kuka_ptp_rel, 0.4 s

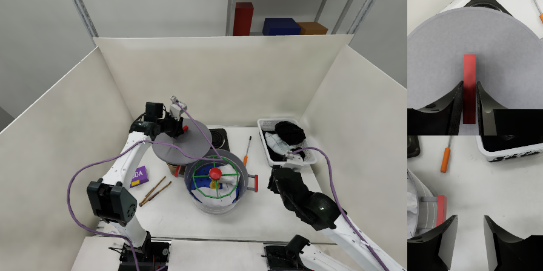R joints 37 49 52 -44 38 29, 242 -240 238, 84 -14 -52, -17 -99 -1, 35. L joints -9 100 101 -38 24 19, 462 174 290, 65 -52 -55, -64 -77 -2, 15. Camera -75 35 873, 65 4 -76, 3 -100 -2

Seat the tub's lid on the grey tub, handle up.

R: GRIP(34.3)
L: PTP_REL {A1 -4.80, A2 -1.77, A3 -0.87, A4 -3.11, A5 4.92, A6 4.07}
L: GRIP(0.0)
